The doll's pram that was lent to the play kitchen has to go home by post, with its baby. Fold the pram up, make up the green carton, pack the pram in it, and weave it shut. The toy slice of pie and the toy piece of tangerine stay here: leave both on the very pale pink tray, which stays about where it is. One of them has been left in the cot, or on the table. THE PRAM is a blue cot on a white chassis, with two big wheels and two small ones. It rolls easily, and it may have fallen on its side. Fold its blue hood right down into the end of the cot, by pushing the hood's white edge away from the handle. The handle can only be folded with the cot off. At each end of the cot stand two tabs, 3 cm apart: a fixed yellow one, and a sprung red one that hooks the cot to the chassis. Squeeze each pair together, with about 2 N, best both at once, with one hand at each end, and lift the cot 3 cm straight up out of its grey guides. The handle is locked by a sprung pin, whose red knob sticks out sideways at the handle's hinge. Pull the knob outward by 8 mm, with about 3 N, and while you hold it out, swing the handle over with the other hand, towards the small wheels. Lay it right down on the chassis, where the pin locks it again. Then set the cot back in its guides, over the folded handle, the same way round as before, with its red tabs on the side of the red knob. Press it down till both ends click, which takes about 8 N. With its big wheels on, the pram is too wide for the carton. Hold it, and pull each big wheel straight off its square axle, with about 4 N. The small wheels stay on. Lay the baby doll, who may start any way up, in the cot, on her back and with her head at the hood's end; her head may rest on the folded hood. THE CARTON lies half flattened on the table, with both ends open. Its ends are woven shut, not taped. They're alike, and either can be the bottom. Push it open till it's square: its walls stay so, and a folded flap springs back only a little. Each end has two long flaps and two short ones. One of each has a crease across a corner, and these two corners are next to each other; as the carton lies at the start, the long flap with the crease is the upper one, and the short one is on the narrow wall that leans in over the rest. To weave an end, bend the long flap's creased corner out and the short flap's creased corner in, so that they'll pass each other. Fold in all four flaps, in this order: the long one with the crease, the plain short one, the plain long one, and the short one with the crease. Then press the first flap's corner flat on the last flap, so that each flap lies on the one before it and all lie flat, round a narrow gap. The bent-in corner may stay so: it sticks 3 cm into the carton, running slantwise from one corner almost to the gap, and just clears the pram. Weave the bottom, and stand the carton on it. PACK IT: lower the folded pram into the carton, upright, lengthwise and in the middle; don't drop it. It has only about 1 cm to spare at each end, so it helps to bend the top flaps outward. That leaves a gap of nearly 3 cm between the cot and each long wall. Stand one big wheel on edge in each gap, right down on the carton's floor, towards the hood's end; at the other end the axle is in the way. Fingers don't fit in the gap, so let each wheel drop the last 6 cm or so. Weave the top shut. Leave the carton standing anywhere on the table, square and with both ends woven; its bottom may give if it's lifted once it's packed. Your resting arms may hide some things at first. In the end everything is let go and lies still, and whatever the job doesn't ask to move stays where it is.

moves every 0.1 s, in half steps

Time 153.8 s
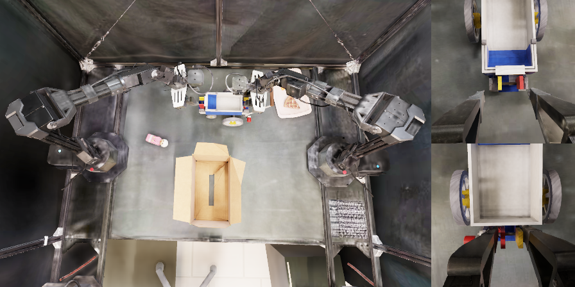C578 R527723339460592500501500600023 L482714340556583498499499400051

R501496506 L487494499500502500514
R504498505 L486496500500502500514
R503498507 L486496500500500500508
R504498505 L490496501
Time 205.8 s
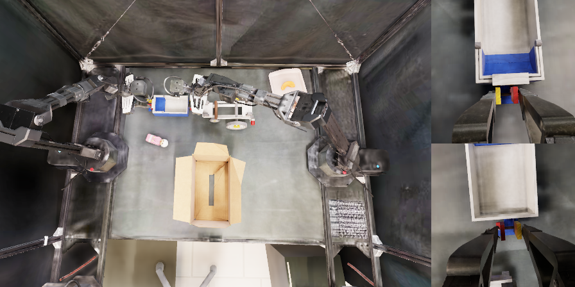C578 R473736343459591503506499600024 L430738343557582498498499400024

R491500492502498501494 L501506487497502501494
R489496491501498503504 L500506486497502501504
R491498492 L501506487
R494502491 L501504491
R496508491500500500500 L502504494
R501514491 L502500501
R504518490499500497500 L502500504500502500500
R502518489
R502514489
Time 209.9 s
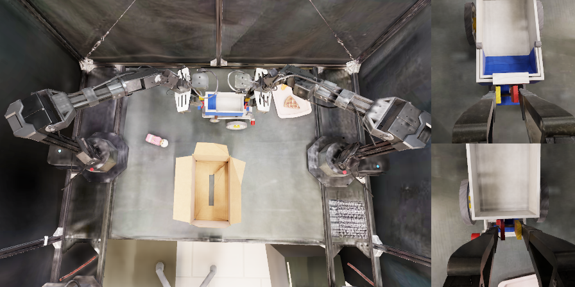C578 R530714336462592500501501600023 L487712335556583498500498400024

R529518499 L528504504
R523516501498500499500 L525500506505498496500
R519514500 L517498506
R513510501 L512492508
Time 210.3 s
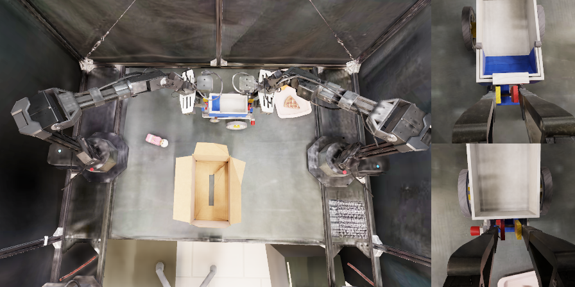C578 R533716336462592499500501600023 L490714335556583499501498400024

R507506500 L509490508
R506506502 L505490508
R505504503 L506488509
R503500502 L504490509
R502494501499500502500 L502492508503498499500
R501488503502500504500 L497496508
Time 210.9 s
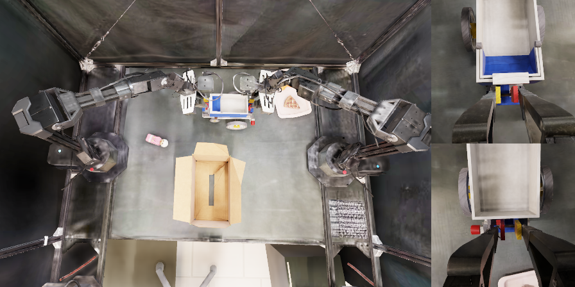C578 R533715335461592499500501600023 L490715335556583499501498400024

R500484504 L497496508
R498488503 L497496508
R498496503 L497498508
R498498503 L497496508
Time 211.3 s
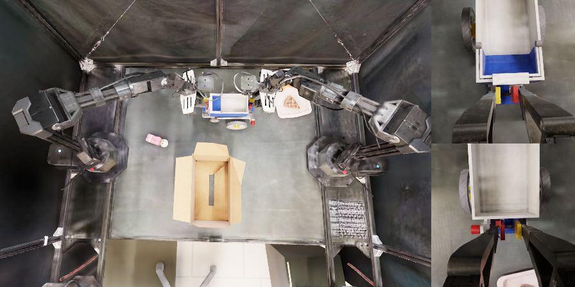C578 R533714336460592500500500600023 L490715335556583499501499400024

L496498507
R498496503 L496498507
R498496503 L497496508
L496498507
R498496503 L496498510
R498496503 L496498507
R498498503 L496498507
R498498503 L497498508
L497498508
L497498508
L497496508
L497496508
L498496506
L497498505
L497498505
L497498505
L497498505
L497496505
L497498505
L497498505
L497498505
L497498505
R497512498 L492506505500498500500
R495526497 L489518502
R498522496 L490516501
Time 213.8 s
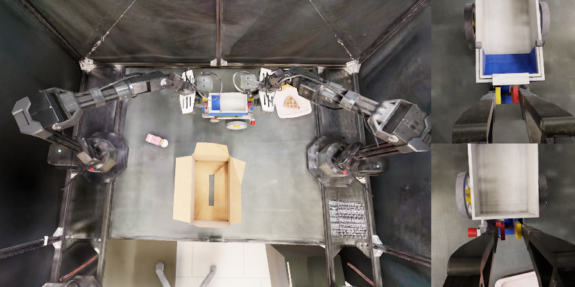C578 R532715337459591501500499600024 L489716336556583500501500400024

R501518491 L494508498
R504526490 L497514498499500502500
R504534490 L497526498
R505542492 L497536498
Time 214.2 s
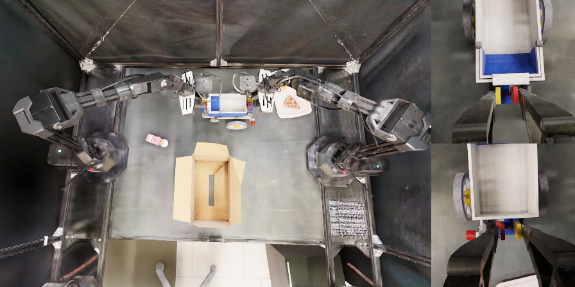C578 R532717337459591501501499600024 L489719336556583501502500400024

R505542492 L497536498
R507542493 L496534495
R506538490 L497530498
R506532490 L497524498
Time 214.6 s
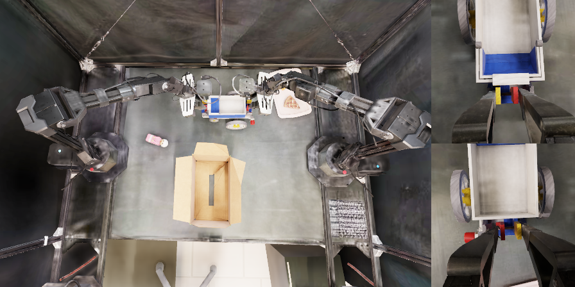C578 R532721337458591501501499600024 L489723336556583501502500400024

R508534488496498495500 L499524494
R508534488495498492500 L498524496
R508534488497498493500 L498522496
R506532490497498493520 L496522495498500503520
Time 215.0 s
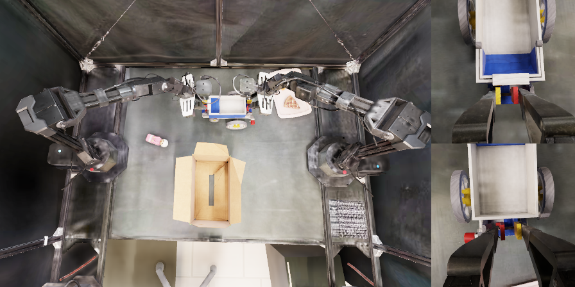C578 R532721337458591501501499600027 L489724336557582501502499400027

R506534490495498492520 L498522496497500505520
R510526488497498493513 L498512496499500502513
R509518487498498496500 L500504496
R509516487498496496500 L500504496
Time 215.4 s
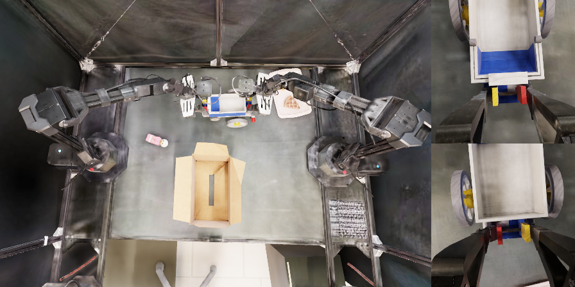C578 R531723337458591501502500600043 L488725336556583500502499400042

R509516487499496494500 L499508494
R510516488497496493500 L498506496
R509516487499496494500 L499506494
R509516487499496494500 L499506494
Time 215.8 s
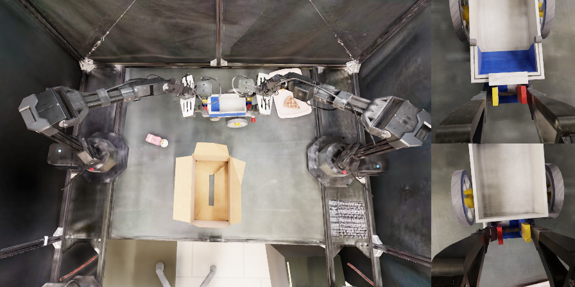C578 R531723337458591501502500600043 L488725336556583501503499400042

R515486491 L485482498
R522456495499498497500 L472456499
R528434497 L462438500
R529430499 L463428502
